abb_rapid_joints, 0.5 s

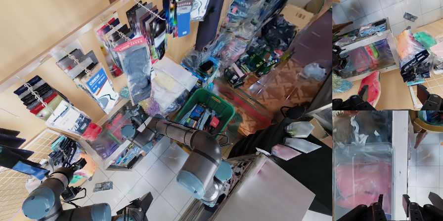R joints 118 -67 108 -144 -92 -82, 485 97 75, 21 8 -97, -92 -34 -22, 40. L joints 72 -126 112 -103 -82 -16, 377 362 424, 46 0 -89, 0 100 -1, 88. Camera 139 -9 1252, 31 -16 -94, -47 -88 0
T_ROB_R: MoveAbsJ [118.3,-67.0,108.2,-143.9,-92.1,-81.9], vmax, fine, tool0;
T_ROB_R: g_MoveTo 39.7;
T_ROB_L: MoveAbsJ [72.0,-125.6,111.7,-102.7,-82.4,-16.0], vmax, fine, tool0;
T_ROB_L: g_MoveTo 87.6;

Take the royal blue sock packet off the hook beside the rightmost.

T_ROB_R: MoveAbsJ [118.4,-69.7,107.8,-141.0,-92.1,-81.8], vmax, fine, tool0;
T_ROB_R: g_MoveTo 40.2;
